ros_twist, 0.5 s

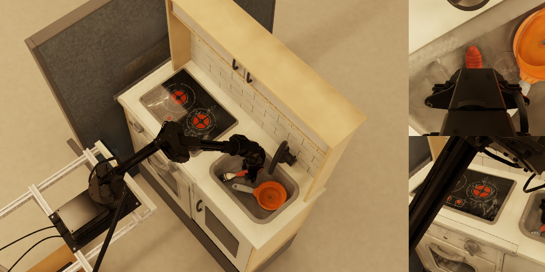R 379 -176 -51, 0 0 -100, -44 -90 0, 31. Camera -107 -574 1390, 28 36 -89, 79 -62 0

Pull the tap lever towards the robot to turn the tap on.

twist: {linear: {x: -0.001, y: 0.000, z: 0.037}, angular: {x: -0.01, y: -0.03, z: -0.01}}
gripper: {position: 0.032}
